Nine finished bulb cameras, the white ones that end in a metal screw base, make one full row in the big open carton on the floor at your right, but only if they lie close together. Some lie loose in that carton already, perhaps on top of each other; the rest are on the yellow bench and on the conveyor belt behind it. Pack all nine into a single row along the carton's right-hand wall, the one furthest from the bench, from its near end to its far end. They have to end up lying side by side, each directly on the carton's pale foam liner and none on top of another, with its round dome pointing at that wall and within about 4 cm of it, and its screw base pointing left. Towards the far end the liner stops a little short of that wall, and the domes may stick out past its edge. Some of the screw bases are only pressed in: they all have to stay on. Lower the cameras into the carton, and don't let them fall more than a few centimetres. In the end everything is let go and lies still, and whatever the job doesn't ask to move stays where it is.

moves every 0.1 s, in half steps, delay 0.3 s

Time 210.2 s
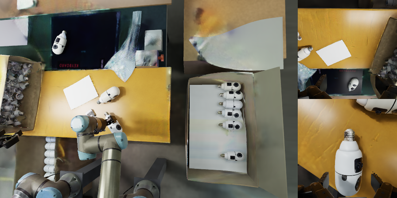C579 R389778231505600492581501558079 L303700228501589546400500501088

hold
R500510500500500500509
R502522500500500500509
R502530498500500500509
R503530496
R502520498
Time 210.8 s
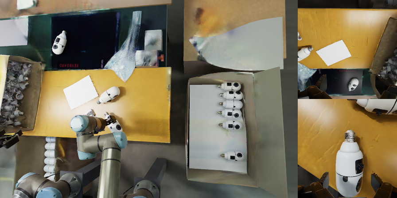C579 R388779231505600492582501558082 L303700228501589546400500501088

R502520498
R502520498
R503522496
R502518498
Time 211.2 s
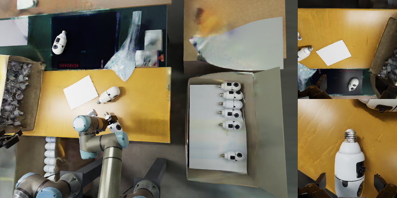C579 R389783231505600493582501558087 L303700228501589546400500501088

R502518498
R502518498
R503516496
R502514498
